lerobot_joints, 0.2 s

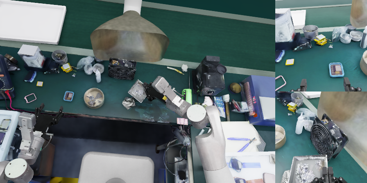R joints 4 25 -17 -108 -3 27 40, 463 -79 131, 59 66 -46, 80 -56 23, 2. L joints 48 22 -9 -122 -22 5 1, 348 297 69, 94 -7 -34, -7 -100 0, 70. Camera 148 15 847, 37 -8 -93, 6 -99 11
{"right_j1.pos": 4.0, "right_j2.pos": 25.0, "right_j3.pos": -16.6, "right_j4.pos": -107.8, "right_j5.pos": -2.6, "right_j6.pos": 27.4, "right_j7.pos": 39.8, "right_grip.pos": 3, "left_j1.pos": 48.2, "left_j2.pos": 21.7, "left_j3.pos": -9.2, "left_j4.pos": -121.7, "left_j5.pos": -22.4, "left_j6.pos": 4.6, "left_j7.pos": 0.7, "left_grip.pos": 100}

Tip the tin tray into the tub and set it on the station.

{"right_j1.pos": 4.7, "right_j2.pos": 23.5, "right_j3.pos": -17.2, "right_j4.pos": -107.0, "right_j5.pos": -4.1, "right_j6.pos": 26.9, "right_j7.pos": 40.9, "right_grip.pos": 0, "left_j1.pos": 48.2, "left_j2.pos": 21.7, "left_j3.pos": -9.2, "left_j4.pos": -121.7, "left_j5.pos": -22.4, "left_j6.pos": 4.6, "left_j7.pos": 0.7, "left_grip.pos": 100}
